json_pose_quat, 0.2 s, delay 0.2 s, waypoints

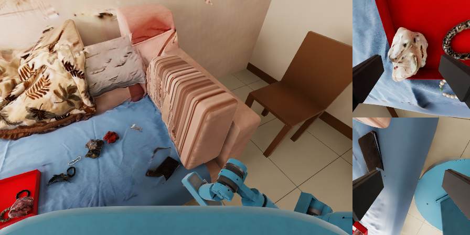R 310 -79 120, 32 18 -93, -68 -64 -36, 72. L 223 817 57, -5 27 -96, 19 -94 -28, 71. Base. Camera 60 -1 859, 68 -1 -74, -1 -100 1
{"right": {"position": [0.310, -0.079, 0.120], "rotation": [0.149, -0.900, 0.395, -0.111], "gripper": 0.072}, "left": {"position": [0.223, 0.817, 0.057], "rotation": [0.139, -0.985, -0.100, 0.012], "gripper": 0.071}, "base": [0.000, 0.000, 0.000]}

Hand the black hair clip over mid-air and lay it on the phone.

{"right": {"position": [0.309, -0.080, 0.121], "rotation": [0.149, -0.900, 0.396, -0.109]}, "left": {"position": [0.262, 0.766, 0.107], "rotation": [0.074, -0.967, -0.244, -0.028], "gripper": 0.056}, "base": [0.000, 0.000, 0.002]}
